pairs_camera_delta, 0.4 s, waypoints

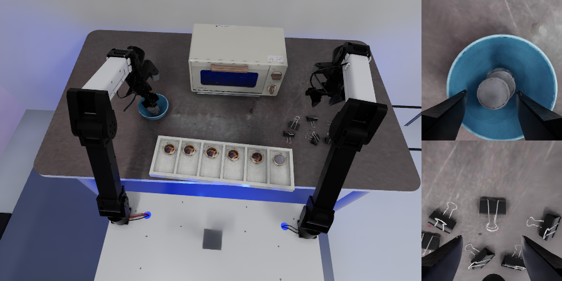R 414 -134 947, -2 48 87, 99 -8 6, 58. L -234 -151 972, 14 36 92, 59 72 -37, 49. Camera 857, 2 -49 -87

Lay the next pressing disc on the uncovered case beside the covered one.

R: position x=+0 y=+0 z=+0 grip=+1 | L: position x=+0 y=+7 z=+12 rotation rx=-0.8 ry=+5.6 rz=+9.2 grip=+1
